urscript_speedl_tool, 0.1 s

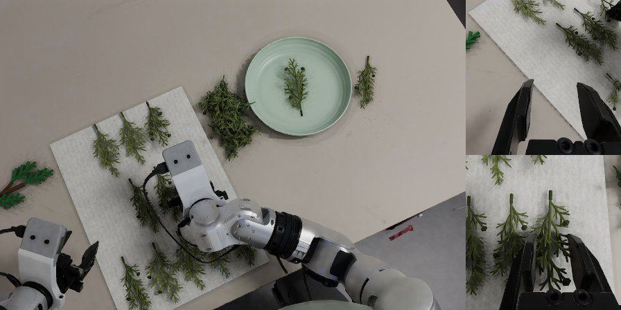R -76 900 227, -27 75 60, 91 0 41, 29. L -236 838 116, 26 67 69, 94 -1 -34, 42. Camera 926, 0 96 29, 100 0 0

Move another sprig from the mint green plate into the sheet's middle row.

speedl(in_tool([-0.003, 0.001, 0.005, -0.06, -0.01, 0.00]), a=5) # right
rq_move(125) # right
speedl(in_tool([0.000, 0.000, 0.000, 0.00, 0.00, 0.00]), a=5) # left
rq_move(123) # left
